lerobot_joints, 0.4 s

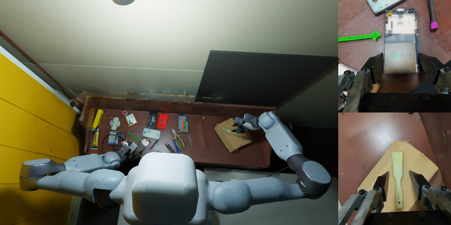R joints 38 11 -99 87 34 -8 -54, 407 -419 125, 10 33 -94, 96 -30 0, 38. L joints 39 -8 59 -122 -57 10 -19, 251 223 18, 41 -33 -85, -62 -79 1, 62. Camera 35 -7 1331, 36 2 -93, 6 -100 0
{"right_j1.pos": 37.9, "right_j2.pos": 11.3, "right_j3.pos": -98.9, "right_j4.pos": 86.7, "right_j5.pos": 33.6, "right_j6.pos": -8.5, "right_j7.pos": -54.2, "right_grip.pos": 37, "left_j1.pos": 39.2, "left_j2.pos": -8.2, "left_j3.pos": 59.1, "left_j4.pos": -122.0, "left_j5.pos": -57.1, "left_j6.pos": 10.5, "left_j7.pos": -19.0, "left_grip.pos": 61}

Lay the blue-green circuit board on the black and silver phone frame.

{"right_j1.pos": 37.9, "right_j2.pos": 11.3, "right_j3.pos": -98.9, "right_j4.pos": 86.7, "right_j5.pos": 33.6, "right_j6.pos": -8.5, "right_j7.pos": -54.2, "right_grip.pos": 38, "left_j1.pos": 38.9, "left_j2.pos": -6.7, "left_j3.pos": 58.7, "left_j4.pos": -123.8, "left_j5.pos": -57.6, "left_j6.pos": 11.2, "left_j7.pos": -19.1, "left_grip.pos": 62}
